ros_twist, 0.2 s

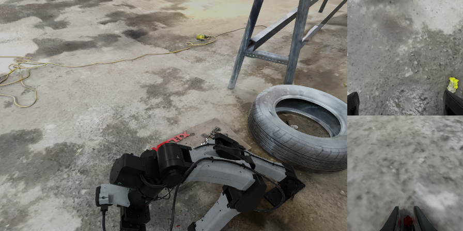R 443 315 3, 62 58 -53, 68 -74 -1, 14. L 91 458 310, 20 53 -83, 94 -35 0, 79. Camera -250 505 916, 66 -41 -63, -53 -85 0

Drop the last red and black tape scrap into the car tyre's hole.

right_twist: {linear: {x: -0.001, y: 0.002, z: 0.005}, angular: {x: 0.01, y: -0.01, z: -0.02}}
right_gripper: {position: 0.007}
left_twist: {linear: {x: 0.000, y: 0.000, z: 0.000}, angular: {x: 0.00, y: 0.00, z: 0.00}}
left_gripper: {position: 0.080}
